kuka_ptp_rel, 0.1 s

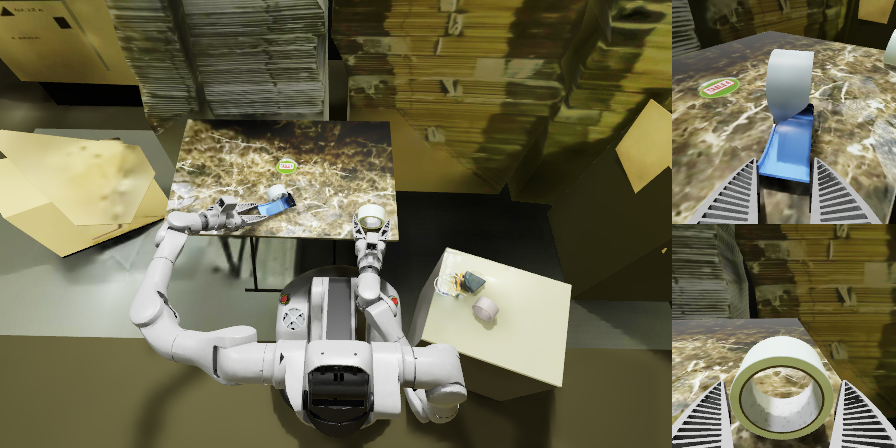R joints -101 -11 -27 -127 11 -29 -37, 575 -112 51, 96 -7 -26, -7 -100 0, 116. L joints 54 70 41 -75 -48 8 -52, 617 308 19, 51 -65 -56, -79 -62 0, 54. Camera -140 5 1311, 48 1 -88, 2 -100 0

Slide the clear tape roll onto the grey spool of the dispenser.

R: PTP_REL {A1 -0.05, A2 0.01, A3 0.02, A4 -0.15, A5 0.04, A6 -0.09, A7 -0.01}
R: GRIP(100.9)
L: GRIP(34.1)
